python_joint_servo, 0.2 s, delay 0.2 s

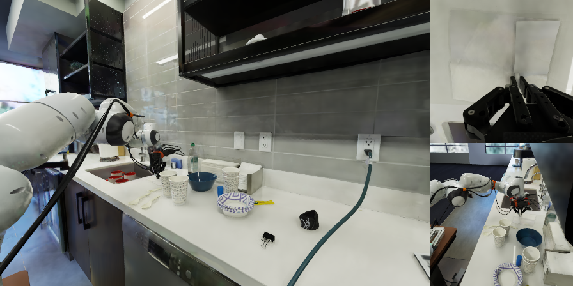R joints 37 59 9 -53 -15 116 -46, 623 524 22, 13 1 -99, -99 -7 -13, 8. Camera 112 -436 347, 73 67 -10, 68 -74 0
arm.servo_j([0.638, 1.026, 0.160, -0.925, -0.261, 2.032, -0.801])
arm.gripper.move(0.008)

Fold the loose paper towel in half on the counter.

arm.servo_j([0.631, 0.963, 0.180, -0.949, -0.238, 1.956, -0.807])
arm.gripper.move(0.000)
